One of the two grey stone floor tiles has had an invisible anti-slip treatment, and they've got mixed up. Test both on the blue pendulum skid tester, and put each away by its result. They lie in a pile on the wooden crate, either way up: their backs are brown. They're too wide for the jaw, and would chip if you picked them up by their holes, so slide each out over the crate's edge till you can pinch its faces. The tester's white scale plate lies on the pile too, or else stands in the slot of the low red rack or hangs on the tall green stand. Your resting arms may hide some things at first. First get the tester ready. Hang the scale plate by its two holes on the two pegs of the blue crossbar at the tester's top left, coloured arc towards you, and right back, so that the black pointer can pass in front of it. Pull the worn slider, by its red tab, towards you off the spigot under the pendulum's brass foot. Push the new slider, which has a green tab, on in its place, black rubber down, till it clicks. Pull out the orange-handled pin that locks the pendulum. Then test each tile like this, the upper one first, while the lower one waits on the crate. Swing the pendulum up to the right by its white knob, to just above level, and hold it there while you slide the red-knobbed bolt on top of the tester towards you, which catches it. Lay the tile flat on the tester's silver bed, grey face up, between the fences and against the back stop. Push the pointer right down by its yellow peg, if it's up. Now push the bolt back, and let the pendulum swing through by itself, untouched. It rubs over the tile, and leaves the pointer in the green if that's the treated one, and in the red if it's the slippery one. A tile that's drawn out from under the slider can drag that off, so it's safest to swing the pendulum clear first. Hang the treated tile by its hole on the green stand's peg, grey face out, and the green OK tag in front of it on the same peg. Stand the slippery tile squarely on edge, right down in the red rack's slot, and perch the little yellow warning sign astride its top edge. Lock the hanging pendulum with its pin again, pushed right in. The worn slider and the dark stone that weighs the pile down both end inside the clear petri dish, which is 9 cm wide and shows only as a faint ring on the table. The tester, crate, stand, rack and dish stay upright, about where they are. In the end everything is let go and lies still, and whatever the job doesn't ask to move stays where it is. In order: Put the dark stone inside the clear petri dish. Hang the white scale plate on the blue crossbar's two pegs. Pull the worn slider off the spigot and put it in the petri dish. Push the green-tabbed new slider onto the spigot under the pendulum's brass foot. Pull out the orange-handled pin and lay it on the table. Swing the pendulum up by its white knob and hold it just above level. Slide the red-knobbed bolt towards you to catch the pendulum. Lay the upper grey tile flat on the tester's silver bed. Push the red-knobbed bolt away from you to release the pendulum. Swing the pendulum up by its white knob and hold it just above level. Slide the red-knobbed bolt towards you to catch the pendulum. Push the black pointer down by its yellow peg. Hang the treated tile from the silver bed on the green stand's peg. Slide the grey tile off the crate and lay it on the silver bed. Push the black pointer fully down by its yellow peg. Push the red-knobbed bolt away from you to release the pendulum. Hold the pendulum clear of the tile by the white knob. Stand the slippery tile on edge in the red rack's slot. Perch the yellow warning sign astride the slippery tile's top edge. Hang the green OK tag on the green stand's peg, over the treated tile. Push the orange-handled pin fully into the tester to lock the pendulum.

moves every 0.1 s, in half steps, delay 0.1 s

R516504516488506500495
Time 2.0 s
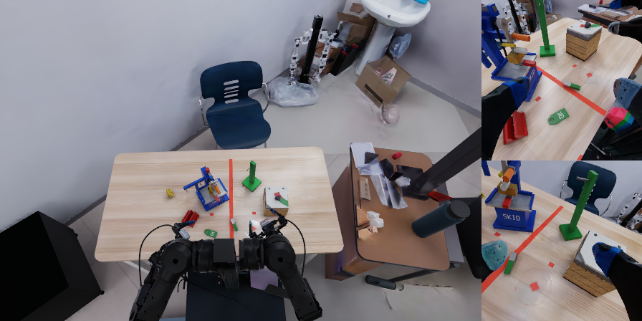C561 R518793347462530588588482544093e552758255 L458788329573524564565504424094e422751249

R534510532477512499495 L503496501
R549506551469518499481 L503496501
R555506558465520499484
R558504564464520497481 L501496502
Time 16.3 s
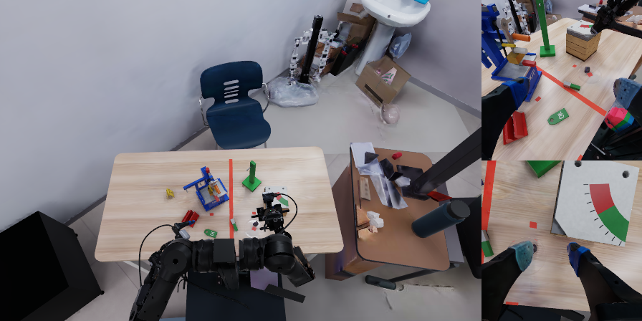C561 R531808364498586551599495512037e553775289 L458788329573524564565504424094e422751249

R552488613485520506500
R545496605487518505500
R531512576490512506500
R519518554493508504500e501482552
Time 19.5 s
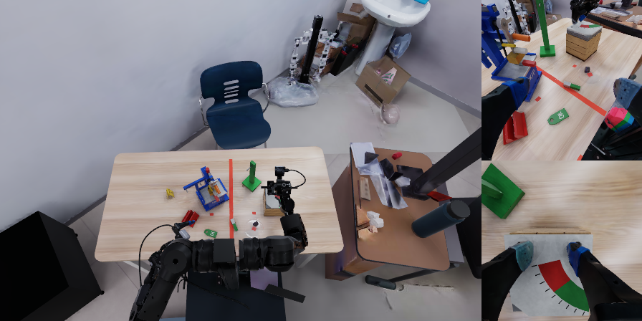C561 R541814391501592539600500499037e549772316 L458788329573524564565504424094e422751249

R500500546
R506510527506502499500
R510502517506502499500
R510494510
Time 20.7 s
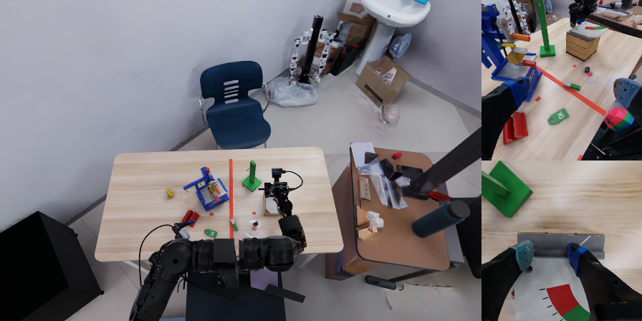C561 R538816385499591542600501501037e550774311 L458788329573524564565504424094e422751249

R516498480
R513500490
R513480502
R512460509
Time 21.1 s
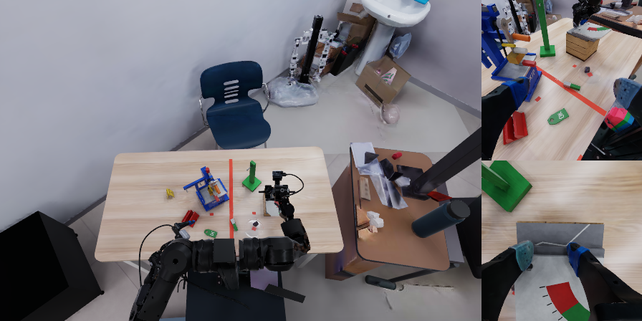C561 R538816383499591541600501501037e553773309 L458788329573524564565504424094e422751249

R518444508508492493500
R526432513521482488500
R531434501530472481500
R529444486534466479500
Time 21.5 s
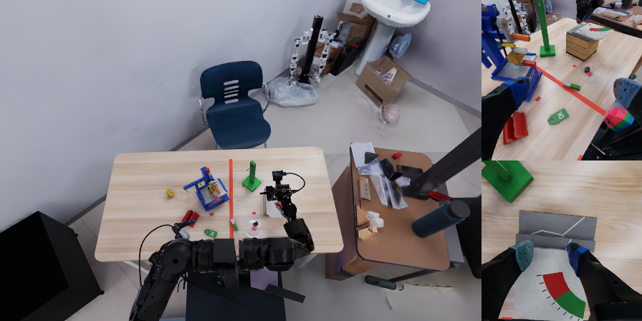C561 R541808379500589546598492516037e559770304 L458788329573524564565504424094e422751249

R524452473536464478500e562462431
R522454469536464478500e562452426
R516462463536464475500
R513466461536466475500
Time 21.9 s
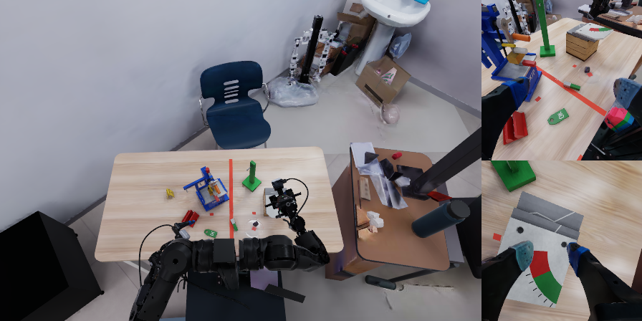C561 R544804372499579561591476534037e567763291 L458788329573524564565504424094e422751249

R505474456536466475500
R502476455538466474500
R498484455536468475500
R496488456536470475500
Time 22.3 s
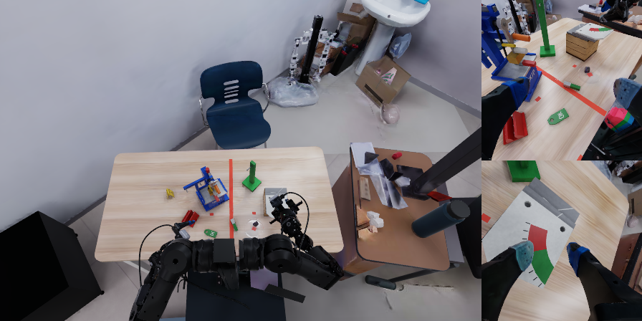C561 R545803361496565576575452545037e572753278 L458788329573524564565504424094e422751249

R494492460539472476500
R492496461541472475500
R493502467541474475500
R492508470538476474500
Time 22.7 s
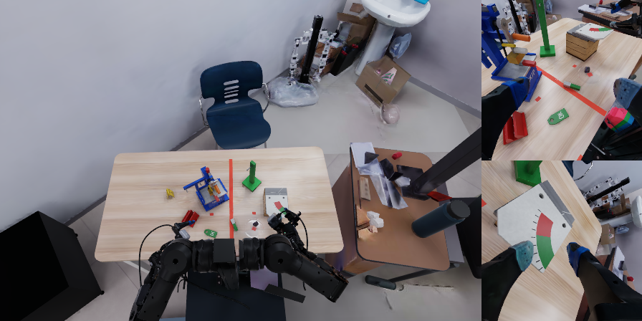C561 R543804352490545589555428542037e571749270 L458788329573524564565504424094e422751249

R494508481540478473500
R493510488540478473500e456542470
R496510500541480470500e447554475
R503508510544484468500
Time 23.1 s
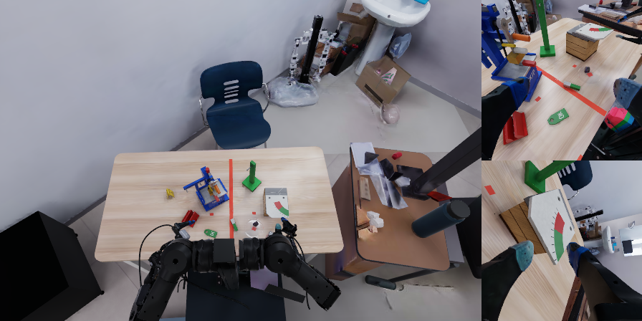C561 R541810345482528594535412532037e564755265 L458788329573524564565504424094e422751249

R504506523545482466500
R502512529542482465500
R504512539540484464500e378594511
R518512549540492464500
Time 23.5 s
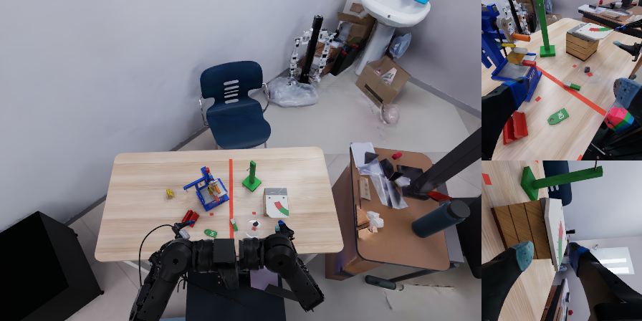C561 R539815347471507595507401509037e548768265 L458788329573524564565504424094e422751249

R526498543527500478500
R521492529516504489500
R512488518509502495500
R506484515507498496500
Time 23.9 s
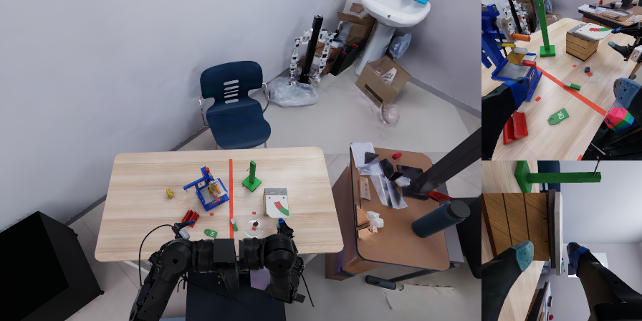C561 R542817350473503596502400503037e535776269 L458788329573524564565504424094e422751249

R504484516506498494500
R502484515508496493500
R503484514507496496500
R502488512505498497500
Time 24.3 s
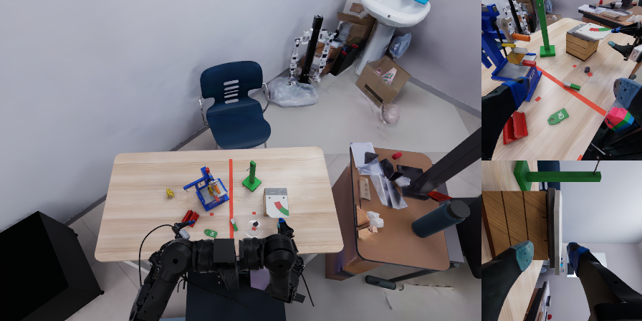C561 R542816351472502596501400502037e534777269 L458788329573524564565504424094e422751249

R504492507
R502494503
hold
hold
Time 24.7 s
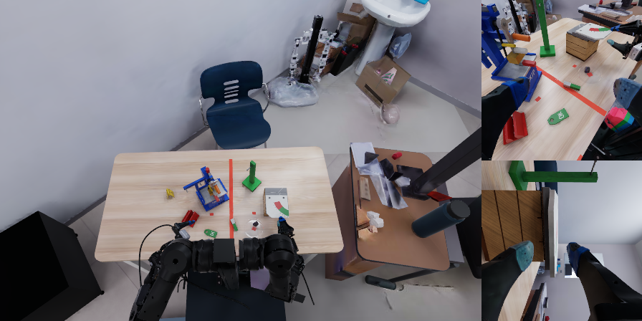C561 R542815351472501596500400501037e534777270 L458788329573524564565504424094e422751249

hold
R494498510502502499500
R487496518501504497500
R486494528
R486498533
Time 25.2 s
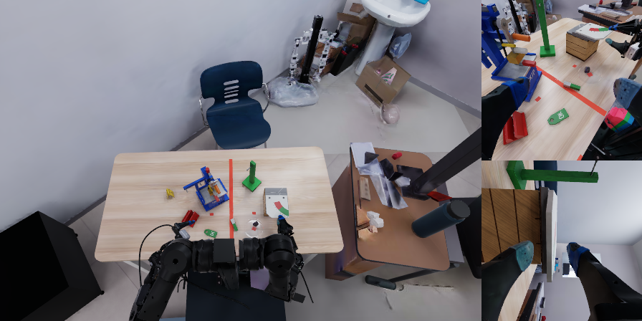C561 R541814354474501597498400500037e533777271 L458788329573524564565504424094e422751249

R494498522501500502463
R496500509501500502463
R497502499501500502477
R497500499501500502486
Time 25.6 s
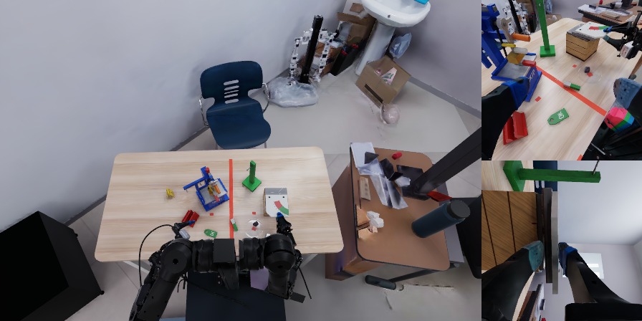C561 R541815357474502597498400501015e533778272 L458788329573524564565504424094e422751249

R498498501501500502486
R498496501503500501486
R498496501
hold
hold
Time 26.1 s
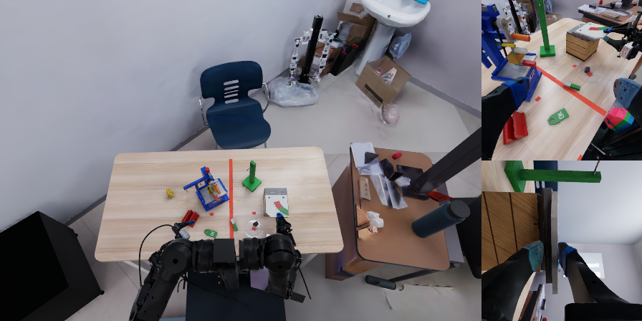C561 R540815357474501597498400501015e533778272 L458788329573524564565504424094e422751249

hold
hold
hold
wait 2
R500500500500500500514
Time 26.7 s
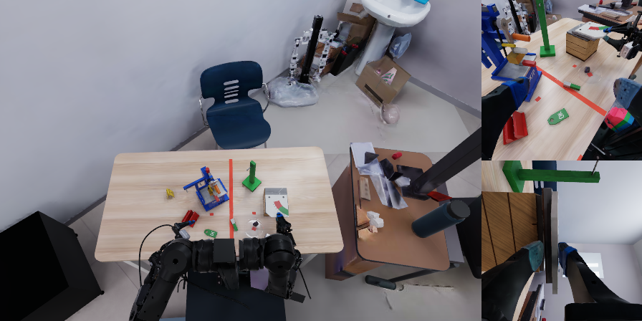C561 R540815357474500597498400500016e533778272 L458788329573524564565504424094e422751249

R500500500500500500510
R500502500498500501507
hold
hold
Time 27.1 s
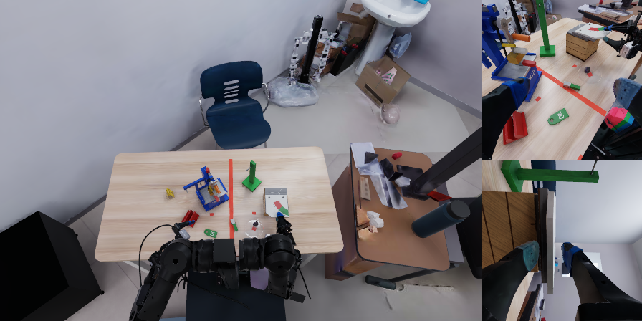C561 R540814357474500597499400500025e533778272 L458788329573524564565504424094e422751249

hold
R500502491
R499502482
R498500485499500498475
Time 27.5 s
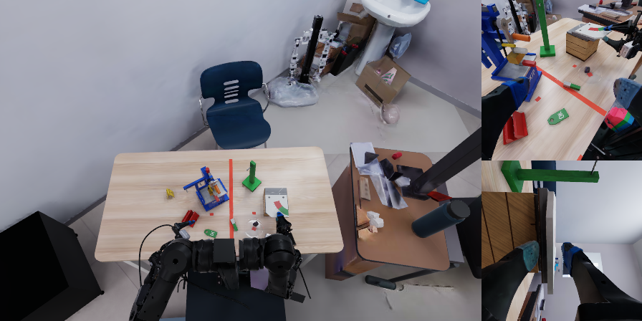C561 R540814357474500597499400499025e533778272 L458788329573524564565504424094e422751249

R500504488499500498475
R502502495500500500485
R503502496500502500485
R503502496499502498485
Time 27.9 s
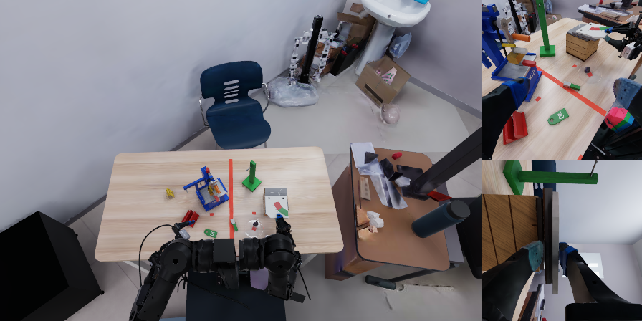C561 R540814356474500596499400500016e532778271 L458788329573524564565504424094e422751249

R503502496
hold
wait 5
R500500500500500500525
R500500500500500500525
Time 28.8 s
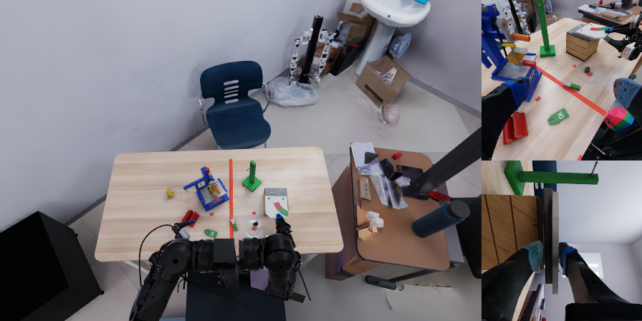C561 R540814355474500596498400500028e532778271 L458788329573524564565504424094e422751249

R500500500500500500521
hold
hold
hold
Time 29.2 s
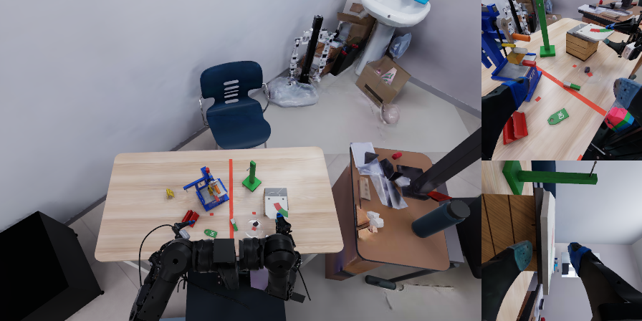C561 R540814355474500597498400499040e532778271 L458788329573524564565504424094e422751249

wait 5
R500502491
R499504482
R498504485498500501460
R498504492498500501460
R499500498500500500474
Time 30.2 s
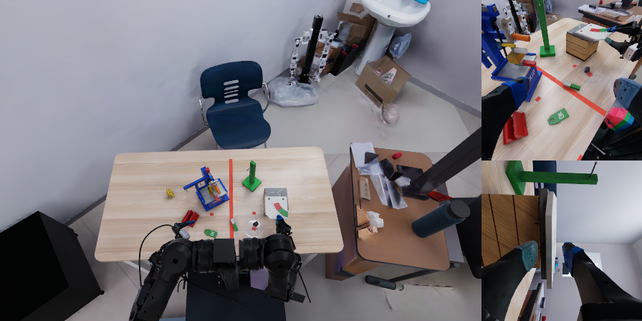C561 R540815353474501597498400500015e532777270 L458788329573524564565504424094e422751249

R500500500500500500486
R500500500500500500486
R498500501500500500486
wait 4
R500498500502500499514
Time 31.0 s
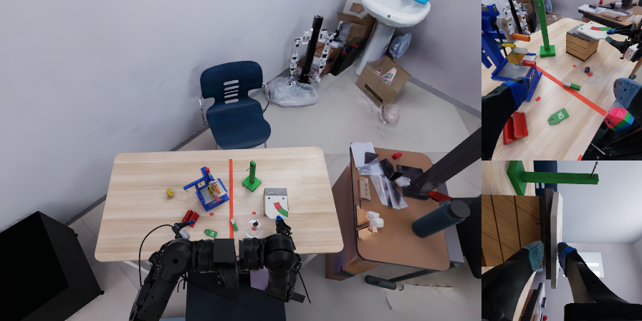C561 R540815353474501597499400500015e532777270 L458788329573524564565504424094e422751249

R500498500503500501513
R500498500500500500511
hold
hold
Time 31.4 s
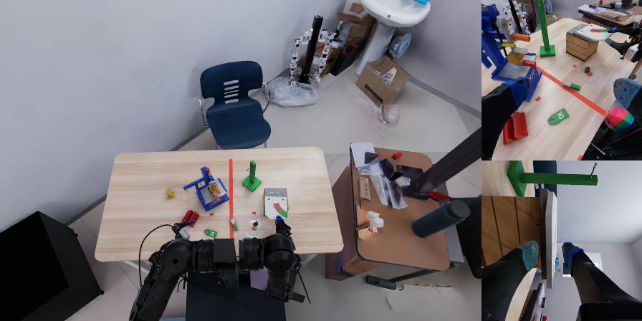C561 R539815353474501596498400500026e532777270 L458788329573524564565504424094e422751249

hold
R500502496
R500502491
R501500493500500500474
R502502495500500500474
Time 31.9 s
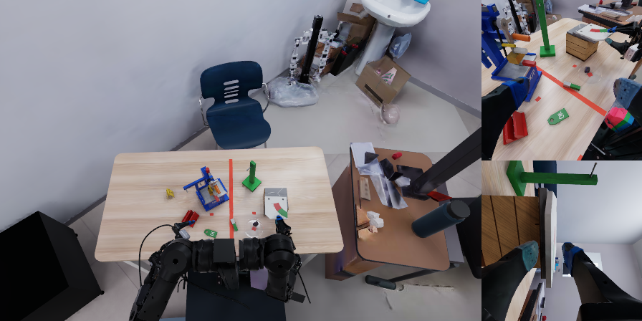C561 R540815353474500597498400500015e532777270 L458788329573524564565504424094e422751249

R500502496500500500486
R501500497500500500495
R500500500500500500495
R500500500500500500495
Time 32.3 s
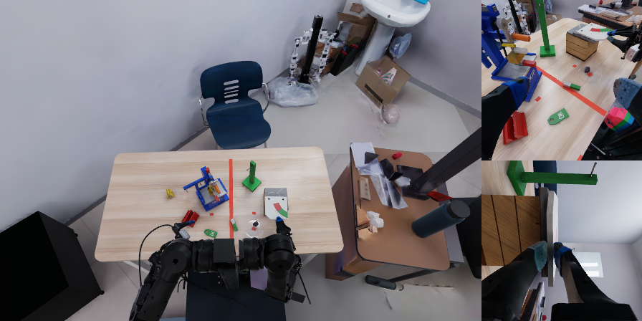C561 R540815352474500597498400500006e531777269 L458788329573524564565504424094e422751249

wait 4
R499484498
R499468498
R500474500
R502490499
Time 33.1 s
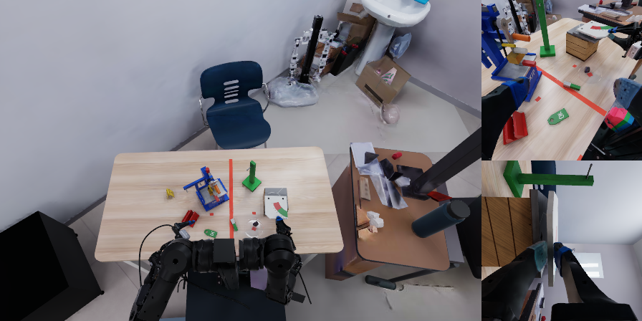C561 R539811352474500596498400500006e531776267 L458788329573524564565504424094e422751249

hold
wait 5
R493480504502496503495 L519500514484502493494
R487462505504492507495 L538500527467502486494
R464450513513478516495 L556492535461506483484
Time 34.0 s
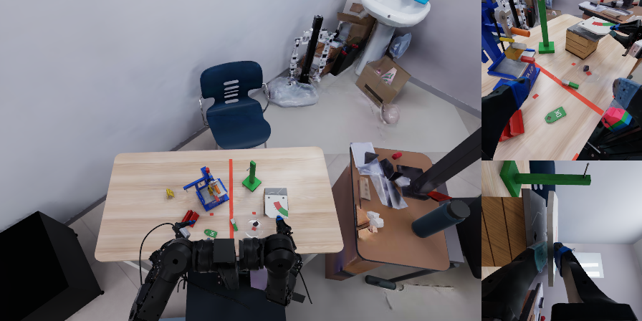C561 R539808353473499596501400499006e531776267 L461789332573528562566491425089e419752252

R442450519517464523495 L559492536460506481487e436516570
R431452525518458524495 L558492539459506479480e431516586
R433448528519460526495 L560498533455508481486
R438454525518462524495 L559494536457506480483
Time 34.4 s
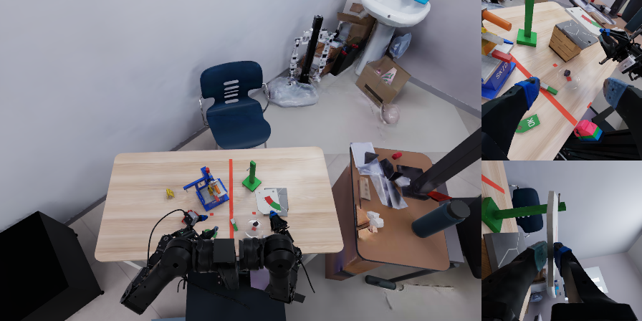C561 R527798356452481586520403490006e534777270 L472789340579535550561459432064e411758266

R444458522515466523495 L557492537457506480490
R468476516510480513495 L556492540457506480485
R487490510504492503495 L553496541455504481490
L556494542457504480486
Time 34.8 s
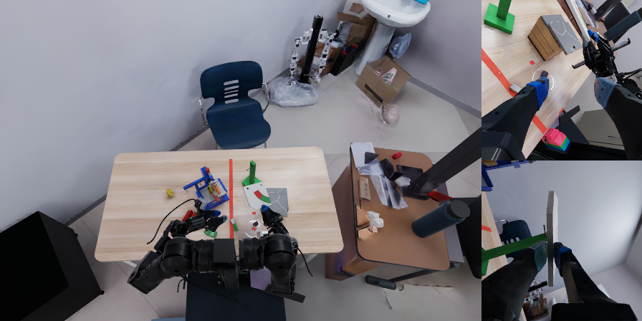C561 R520793358443470577532406487006e535779275 L483787347586537535551432447046e413768281

L556496542457504480491
L556496542455504481495e574552566
L555496540454504480500e586548560
L555492540458502478500
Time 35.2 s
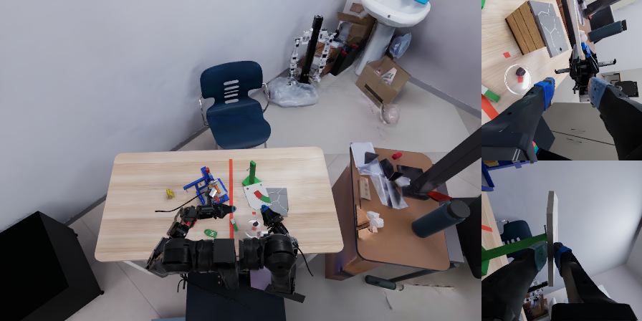C561 R520793359443471576532406488006e536779276 L495787354592534520539413471037e424776294

L547494543460500481500
L528496526476502490500
L510496510493500495500
L497498504
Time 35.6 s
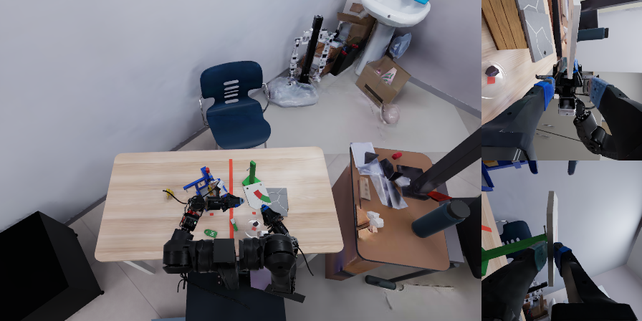C561 R520793359442471576531406488006e536779276 L501786359594530514532406486037e434780301

hold
hold
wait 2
L520506503
L541514504
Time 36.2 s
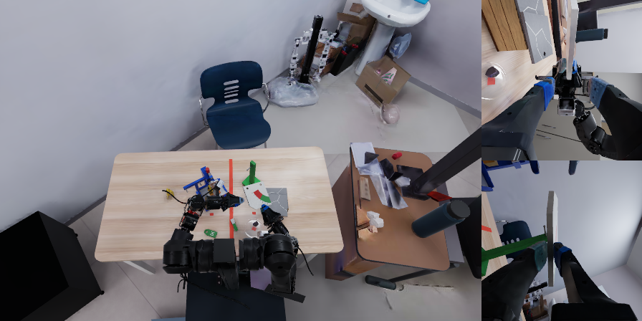C561 R520793359442471576531406488006e536779276 L501786359594529514531406487037e436780302

L556518506
L557518503e564510503
L533512502501502502463e550508500
L514500501499500498463
